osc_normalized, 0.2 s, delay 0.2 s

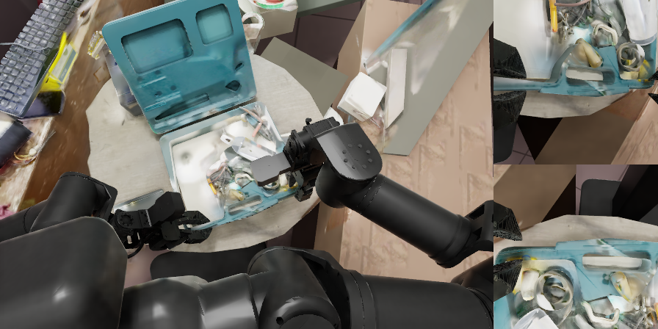R 178 -355 115, -19 7 -98, 98 11 -18, 26. L 152 -109 86, -8 -62 -78, -98 -11 19, 16. Camera 81 -196 858, 26 -7 -96, -27 -96 0

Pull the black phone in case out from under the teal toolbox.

[0.215, -0.181, 0.009, 0.064, -0.060, -0.041, -0.15, 0.000, -0.001, 0.002, 0.000, 0.000, 0.000, 1.00]
